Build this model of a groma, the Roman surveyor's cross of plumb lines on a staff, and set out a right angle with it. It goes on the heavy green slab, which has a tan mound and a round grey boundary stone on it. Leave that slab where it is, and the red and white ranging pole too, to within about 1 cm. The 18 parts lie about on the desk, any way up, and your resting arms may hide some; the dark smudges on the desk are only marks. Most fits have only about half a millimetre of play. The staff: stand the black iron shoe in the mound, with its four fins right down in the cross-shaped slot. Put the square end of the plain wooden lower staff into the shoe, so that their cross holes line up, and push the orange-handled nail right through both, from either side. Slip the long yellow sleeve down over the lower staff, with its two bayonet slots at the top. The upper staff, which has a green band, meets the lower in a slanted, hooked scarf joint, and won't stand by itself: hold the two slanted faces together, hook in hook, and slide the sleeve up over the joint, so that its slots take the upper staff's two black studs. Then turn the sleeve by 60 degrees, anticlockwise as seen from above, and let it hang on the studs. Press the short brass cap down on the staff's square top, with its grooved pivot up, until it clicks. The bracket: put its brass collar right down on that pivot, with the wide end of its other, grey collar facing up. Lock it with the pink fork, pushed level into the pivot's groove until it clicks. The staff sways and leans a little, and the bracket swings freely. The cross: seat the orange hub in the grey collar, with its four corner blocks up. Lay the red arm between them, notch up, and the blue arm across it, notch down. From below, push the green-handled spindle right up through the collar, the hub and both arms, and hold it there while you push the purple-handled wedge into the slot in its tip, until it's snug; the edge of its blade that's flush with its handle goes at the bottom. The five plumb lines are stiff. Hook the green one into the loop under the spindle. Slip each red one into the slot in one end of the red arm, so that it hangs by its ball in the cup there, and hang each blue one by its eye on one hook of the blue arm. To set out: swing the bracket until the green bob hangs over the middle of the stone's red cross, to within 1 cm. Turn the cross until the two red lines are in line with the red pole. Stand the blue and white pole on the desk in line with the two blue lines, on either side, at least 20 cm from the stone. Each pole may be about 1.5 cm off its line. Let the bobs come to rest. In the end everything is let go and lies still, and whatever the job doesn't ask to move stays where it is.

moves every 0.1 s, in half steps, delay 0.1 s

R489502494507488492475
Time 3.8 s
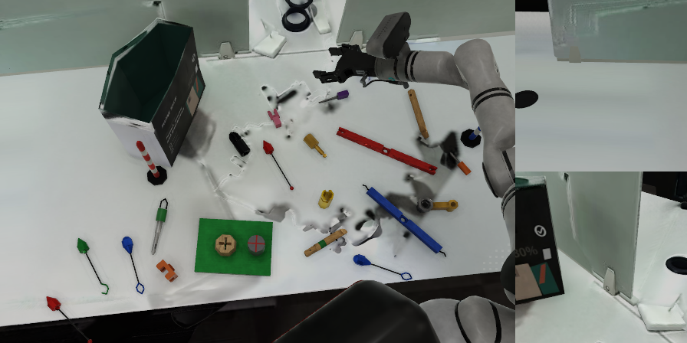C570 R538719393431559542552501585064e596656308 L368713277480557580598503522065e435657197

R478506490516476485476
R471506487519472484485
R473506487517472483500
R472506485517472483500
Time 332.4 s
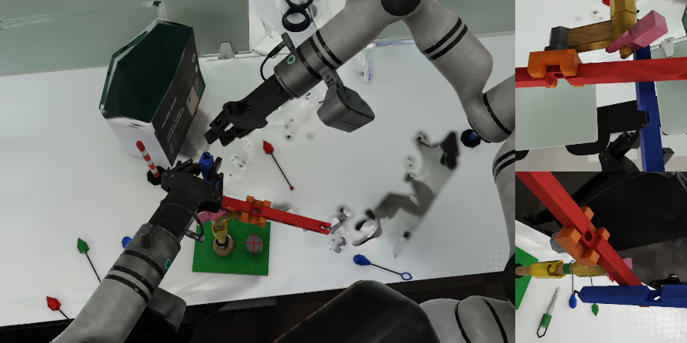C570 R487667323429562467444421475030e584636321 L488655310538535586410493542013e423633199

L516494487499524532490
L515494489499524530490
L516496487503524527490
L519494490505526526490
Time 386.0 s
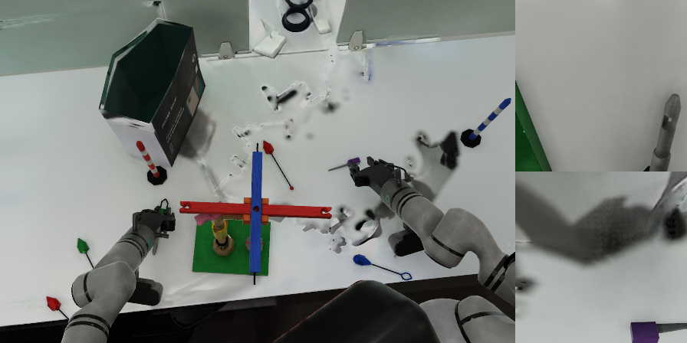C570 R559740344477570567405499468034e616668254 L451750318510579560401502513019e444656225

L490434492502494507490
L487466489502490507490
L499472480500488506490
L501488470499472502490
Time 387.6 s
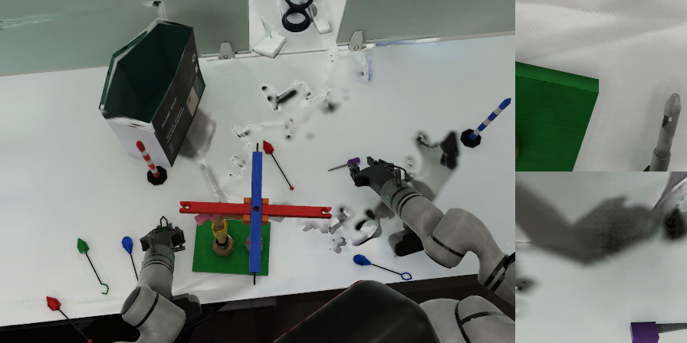C570 R559740344477570567405499468034e616668254 L453750308487580559402500479019e447665213

L503510499
L502504501
hold
hold
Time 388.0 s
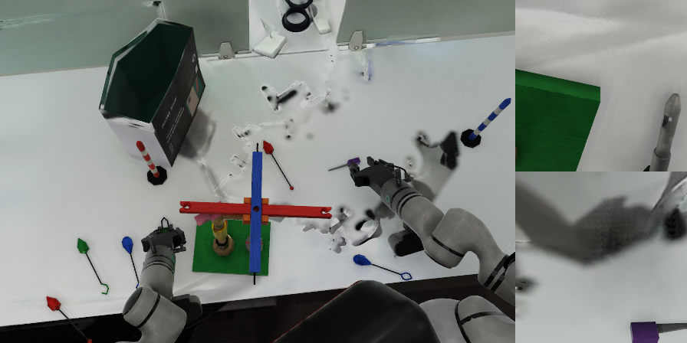C570 R559740344477570567405499468034e616668254 L453751308487580559402500479019e448665213

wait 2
L500500500500500500514
L500500500500500500509
L500500500500500500507
hold
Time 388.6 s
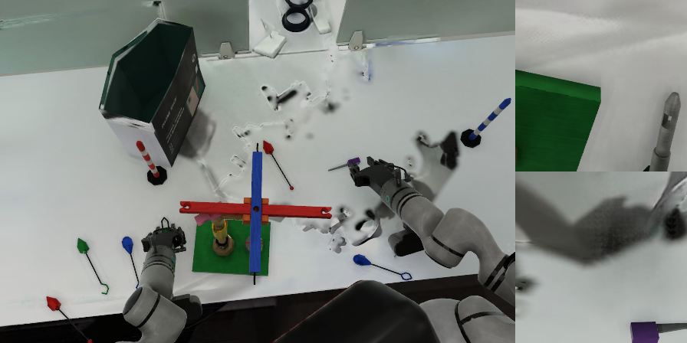C570 R559740344477570567405499468034e616668254 L453751308488580559402500479027e447665213

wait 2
L502478490
L505456482
L498448478
L493450474
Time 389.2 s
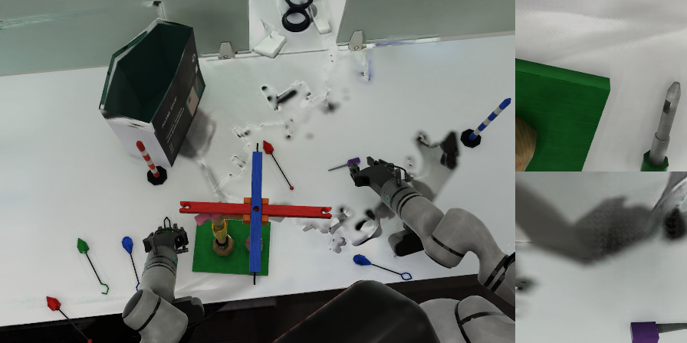C570 R559740344477570567405499468034e616668254 L455745307488580559402501480027e445664211

L494472483
L492494493
L495502496
L496500499
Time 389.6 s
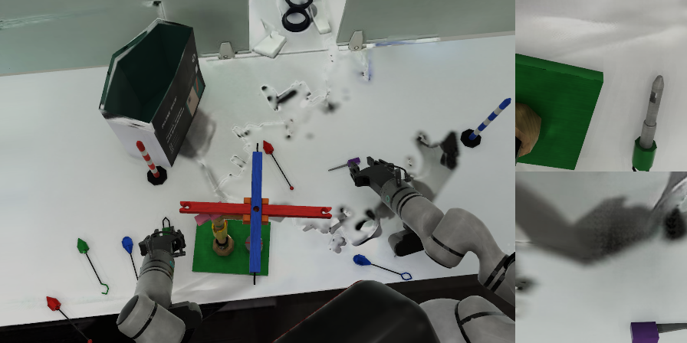C570 R559740344477570567405499468034e616668254 L455740304488580559402500479027e443662210

L496500499
L496500499
L496500499
L496500499
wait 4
L499506502484502498507
L500514504468504494507
L499506515465504495505
L504508512464504495500
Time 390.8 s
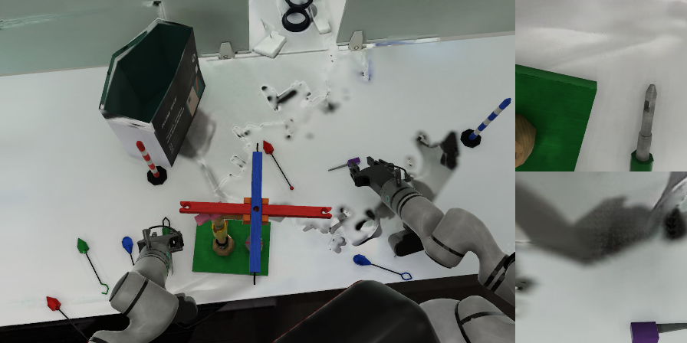C570 R559740344477570567405499468034e616668254 L453743303490588546402499480033e442658218

L508516514472504496500
L513520516484502496500
L511522511489502496500
L509516510493502497500
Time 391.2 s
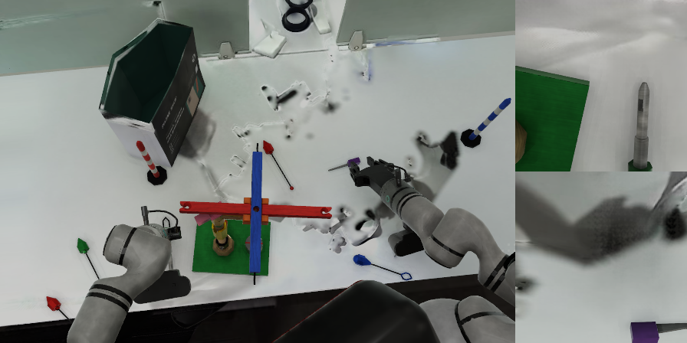C570 R559740344477570567405499468034e616668254 L452747305493595529402498482034e447652232

L507512509494502498500
L508512507496502499493
L508512507500500500493
L508514507
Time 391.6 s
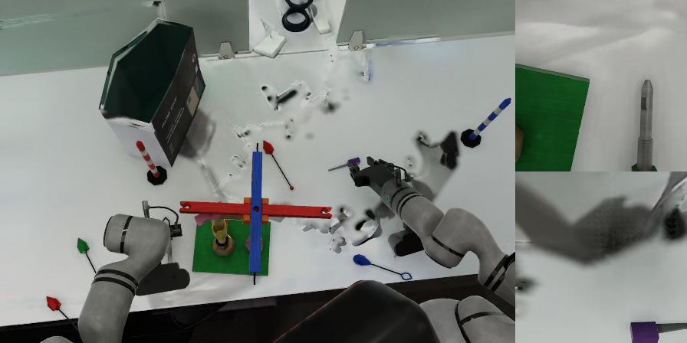C570 R559740344477570567405499468034e616668254 L453750306494597525402499483030e451652237

L504514506
L505506504500502500472
L507500503500502500472
L504500501500500500481
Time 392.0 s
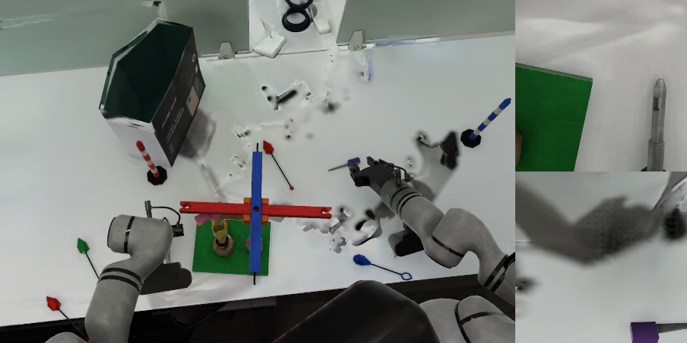C570 R559740344477570567405499468034e616668254 L453752307494596526401498483019e453652237

L504500501500500500481
L504500501500502500481
hold
hold
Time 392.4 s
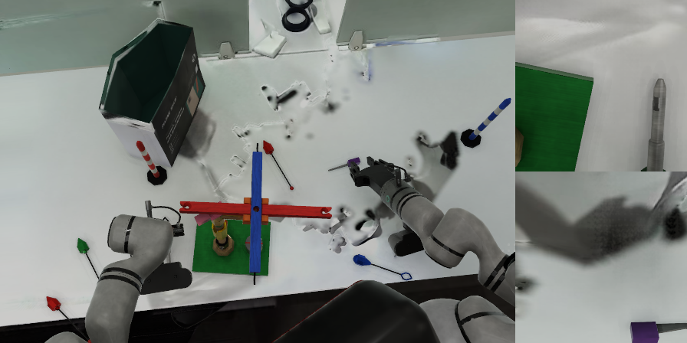C570 R559740344477570567405499468034e616668254 L453752307494596526401499483019e453652237

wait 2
R505502504492514503493 L502470501
R508502507485528507493 L502440501
R503498510483532511495 L491428501
R502500507483530511500 L487430499
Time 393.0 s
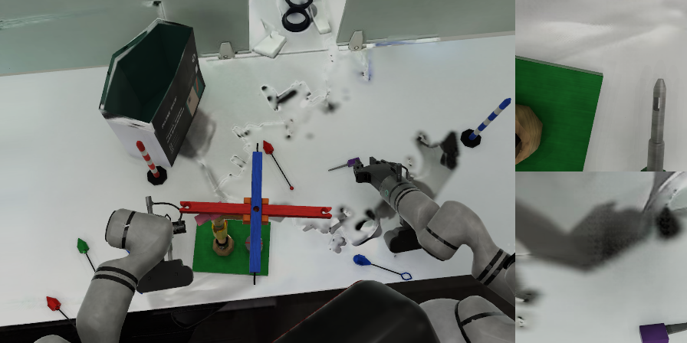C570 R562741345484574565402495481028e613670256 L455744307495597525401499484019e450650237

R499500504490518505500 L493456502
R499500504489520507500 L493484502
R504500506484530509500e480510542 L496498499
R502500507484532509500e480508552
